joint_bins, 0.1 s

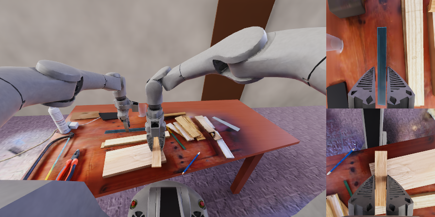R joints 20 4 -131 -61 19 39 59, 205 66 51, -9 0 -100, -5 100 0, 42. L joints -7 26 120 -46 -30 22 -63, 409 276 22, 9 1 -100, -99 -12 -9, 43. Base. Camera -240 26 562, 86 1 -51, 0 -100 -1

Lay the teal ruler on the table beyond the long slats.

126 129 128 131 128 130 128 68 128 128 128 128 128 128 128 95 128 128 128
